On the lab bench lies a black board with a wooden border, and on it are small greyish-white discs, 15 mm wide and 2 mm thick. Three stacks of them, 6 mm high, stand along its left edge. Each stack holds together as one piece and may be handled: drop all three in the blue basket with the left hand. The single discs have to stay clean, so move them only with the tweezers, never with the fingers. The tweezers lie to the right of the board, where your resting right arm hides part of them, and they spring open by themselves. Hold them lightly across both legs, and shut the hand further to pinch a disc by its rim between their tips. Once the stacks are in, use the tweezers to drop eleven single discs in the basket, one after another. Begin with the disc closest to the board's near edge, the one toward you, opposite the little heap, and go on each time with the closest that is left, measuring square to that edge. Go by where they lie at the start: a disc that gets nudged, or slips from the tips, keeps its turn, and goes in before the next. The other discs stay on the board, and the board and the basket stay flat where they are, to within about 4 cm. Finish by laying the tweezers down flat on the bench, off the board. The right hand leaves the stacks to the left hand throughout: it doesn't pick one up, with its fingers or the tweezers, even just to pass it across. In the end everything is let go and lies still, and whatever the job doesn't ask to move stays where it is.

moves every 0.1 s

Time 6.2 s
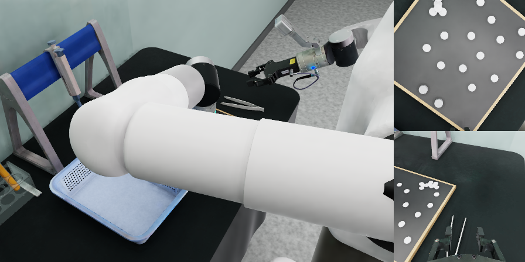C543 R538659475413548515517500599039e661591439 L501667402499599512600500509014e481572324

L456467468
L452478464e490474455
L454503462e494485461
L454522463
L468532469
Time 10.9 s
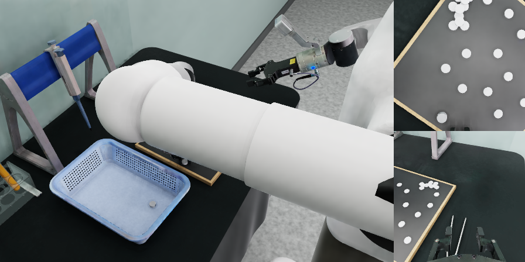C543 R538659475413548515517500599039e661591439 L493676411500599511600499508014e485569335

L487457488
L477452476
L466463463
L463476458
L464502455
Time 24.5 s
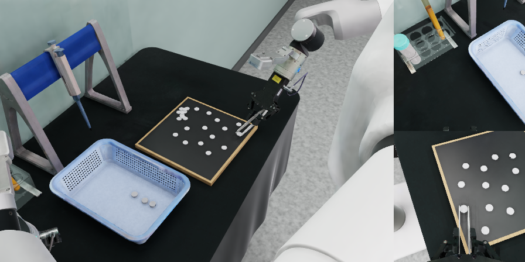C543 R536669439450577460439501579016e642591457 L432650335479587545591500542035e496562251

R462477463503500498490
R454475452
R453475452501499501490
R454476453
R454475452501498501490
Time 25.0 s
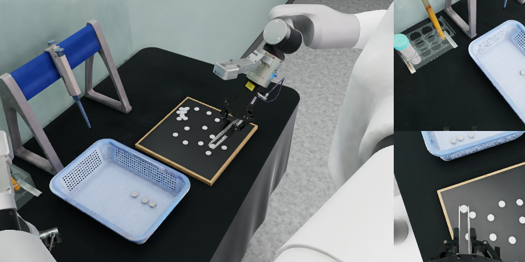C543 R516660417453580463439501580016e625609454 L432650335479587545591500542035e496562251

R455477453501498500490
R454477452501498500490
R454488453
R455498453
R460514454
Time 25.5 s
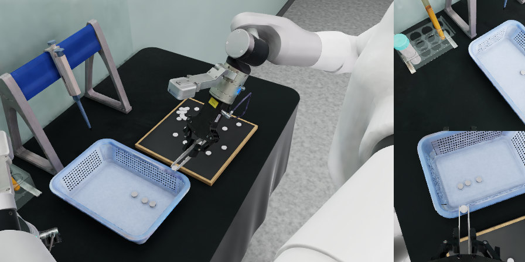C543 R494656394454581464438500579016e596620446 L432650335479587545591500542035e496562251

R461524456
R469525464
R476521471
R487510486
R496502495
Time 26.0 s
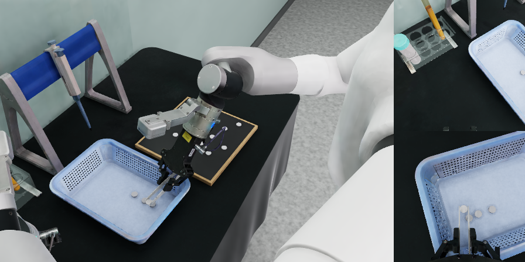C543 R483665380454581463438500578016e584625434 L432650335479587545591500542035e496562251

R498499501
hold
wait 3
R499499500500500500514
R500499500500500500505
R509493510
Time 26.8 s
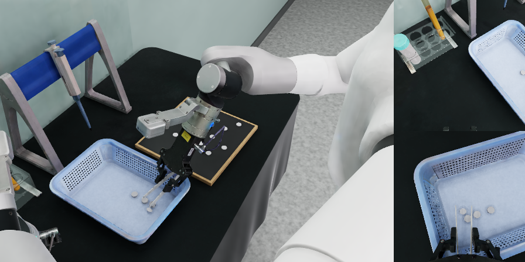C543 R483664381454581463438500578023e585625435 L432650335479587545591500542035e496562251

R517487519
R527480532
R534475537
R538480543
R539487544
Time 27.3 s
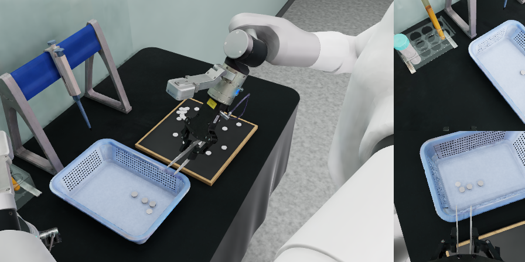C543 R497654397454581463437500578022e599619448 L432650335479587545591500542035e496562251

R541504544
R540515544500501500500
R543524544
R543526543500501499500e554468513
R543527543499501499500e549463511
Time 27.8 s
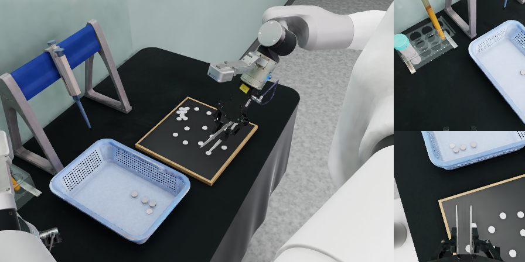C543 R516661418452579461437500578022e625607456 L432650335479587545591500542035e496562251

R543527545
R536524538501501499500
R530520530
R518512516
R508505507
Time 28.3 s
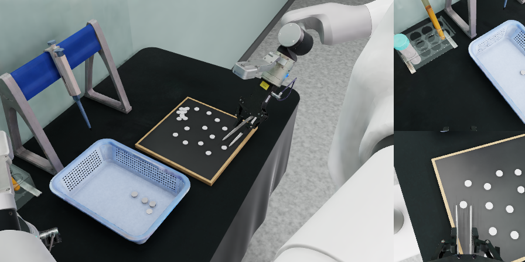C543 R529669432452579462438500578022e637595458 L432650335479587545591500542035e496562251

R502501500
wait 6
R496505498498500501500
R492511495497500503500
R494512494
R497509496
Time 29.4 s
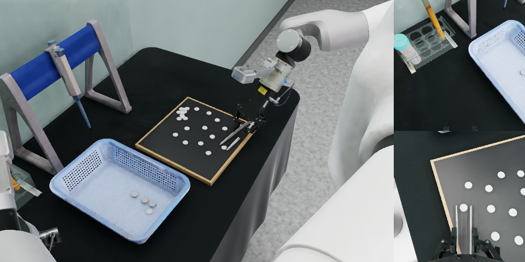C543 R528672431450577460438500578022e636598457 L432650335479587545591500542035e496562251

R499504498
hold
R499501499500500500478
R499501499500500500478
R499501499500500500485
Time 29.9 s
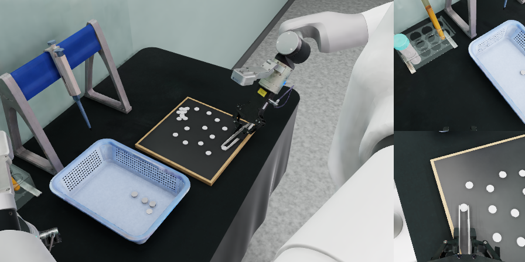C543 R527673430450577460438500578016e636599457 L432650335479587545591500542035e496562251

R500501500500500500485
R500501500500500500485
hold
R495488495
R491475490501500499490
R475468474502500499490
R463468462502500499490
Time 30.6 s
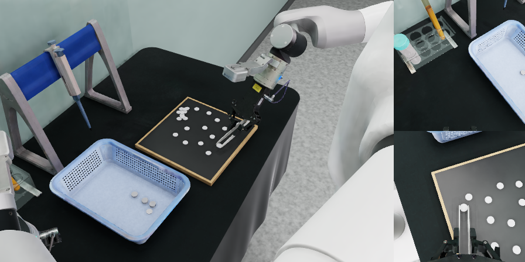C543 R522666424453580463440501580016e630602456 L432650335479587545591500542035e496562251

R457468451501498499490
R457468452502498499490
R456471452
R455474451501498500490
R456491452
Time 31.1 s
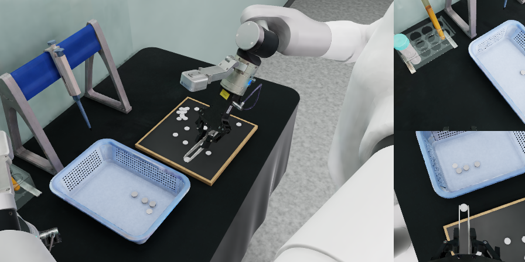C543 R501654401456583466439500579016e602616451 L432650335479587545591500542035e496562251

R455504452
R460519453
R462524453
R469522460
R475518468e474502479
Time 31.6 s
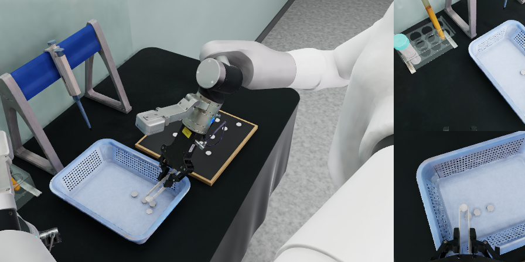C543 R482663379456583465438500579016e581623436 L432650335479587545591500542035e496562251

R486509484e486498492
R496502495
hold
hold
hold
R500500500500500500514
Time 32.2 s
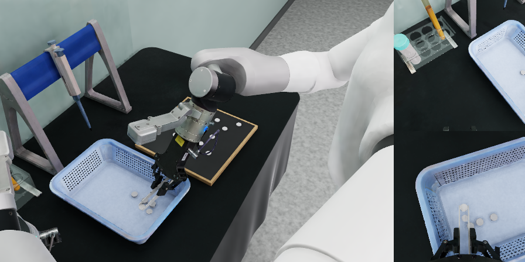C543 R480665377456583465438500579017e578622435 L432650335479587545591500542035e496562251

R500500500500500500505
R508494511
R517488521
R526481537
R532476543
